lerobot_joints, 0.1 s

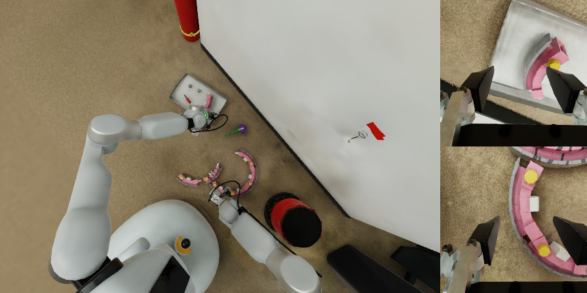R joints 20 83 -110 88 62 -30 1, 269 23 91, -3 17 -99, 98 21 0, 65. L joints 11 -43 48 -63 58 -11 35, 511 401 84, 34 12 -93, -56 82 -10, 65. Camera 382 164 1267, 4 5 -100, 76 -65 0
{"right_j1.pos": 19.8, "right_j2.pos": 83.3, "right_j3.pos": -110.2, "right_j4.pos": 87.5, "right_j5.pos": 62.4, "right_j6.pos": -29.8, "right_j7.pos": 0.6, "right_grip.pos": 66, "left_j1.pos": 11.4, "left_j2.pos": -43.3, "left_j3.pos": 47.7, "left_j4.pos": -63.1, "left_j5.pos": 58.5, "left_j6.pos": -11.2, "left_j7.pos": 34.7, "left_grip.pos": 67}

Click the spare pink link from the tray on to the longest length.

{"right_j1.pos": 20.1, "right_j2.pos": 83.4, "right_j3.pos": -110.4, "right_j4.pos": 87.6, "right_j5.pos": 62.1, "right_j6.pos": -29.6, "right_j7.pos": 0.3, "right_grip.pos": 67, "left_j1.pos": 10.8, "left_j2.pos": -42.5, "left_j3.pos": 49.1, "left_j4.pos": -62.8, "left_j5.pos": 61.8, "left_j6.pos": -11.8, "left_j7.pos": 33.5, "left_grip.pos": 68}
